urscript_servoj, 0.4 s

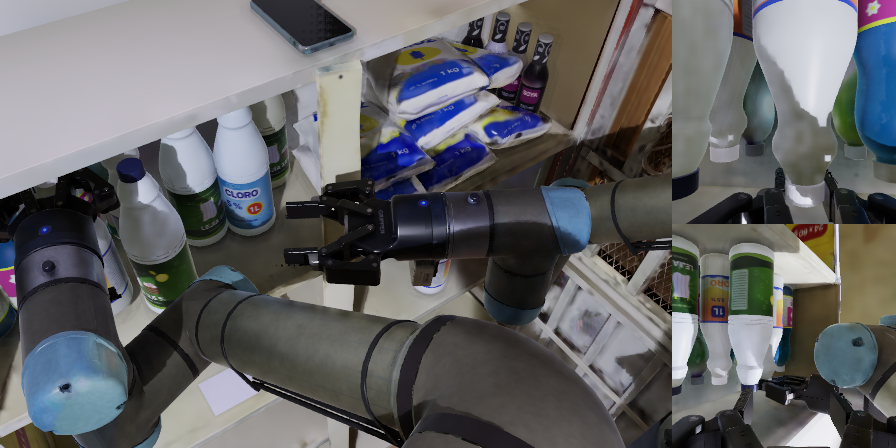R joints 110 -84 126 -217 -53 -2, 421 247 208, 53 84 -7, -85 53 0, 65. L joints 111 -78 110 -209 -119 2, 614 456 259, 99 -14 -5, 14 99 0, 30. Camera 20 443 712, 57 -36 -74, -54 -84 0
servoj([1.9134, -1.4694, 2.1966, -3.7902, -0.9200, -0.0397]) # right
rq_move(65) # right
servoj([1.9348, -1.3644, 1.9197, -3.6510, -2.0788, 0.0381]) # left
rq_move(167) # left

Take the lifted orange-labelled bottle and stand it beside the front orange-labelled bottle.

servoj([1.9494, -1.4094, 2.1300, -3.7816, -0.8860, -0.0451]) # right
rq_move(63) # right
servoj([1.9721, -1.4071, 1.9696, -3.6517, -2.1251, 0.0362]) # left
rq_move(255) # left
